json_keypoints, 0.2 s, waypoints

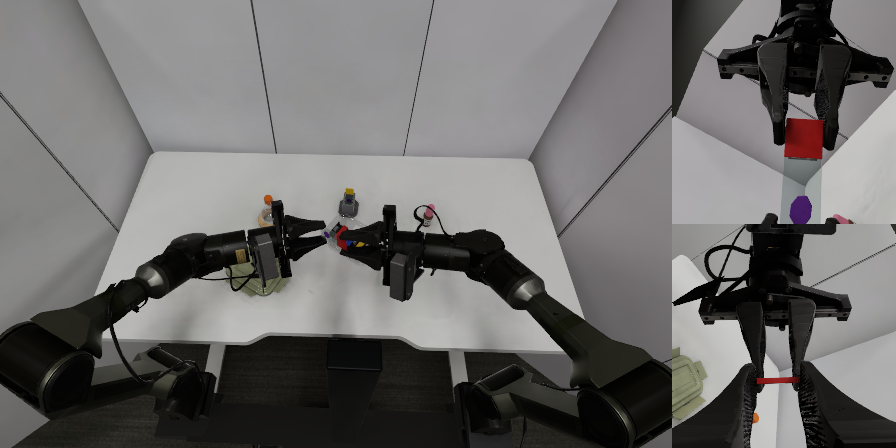R 188 -17 331, 16 97 -17, 48 8 87, 21. L 218 33 310, 31 -95 -9, -49 -8 -87, 21. Camera -162 -14 910, 56 3 -83, 5 -100 0
{"right": {"points": [168.6, -133.4, 351.9, 178.0, -18.4, 313.3, 197.7, -15.3, 349.0]}, "left": {"points": [181.6, 146.3, 320.7, 208.5, 31.0, 292.2, 228.4, 34.1, 327.7]}}

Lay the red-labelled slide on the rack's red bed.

{"right": {"points": [167.0, -133.2, 351.5, 173.6, -18.7, 305.8, 202.1, -14.9, 356.6]}, "left": {"points": [182.1, 146.2, 321.4, 211.9, 31.4, 297.8, 226.1, 33.6, 323.0]}}
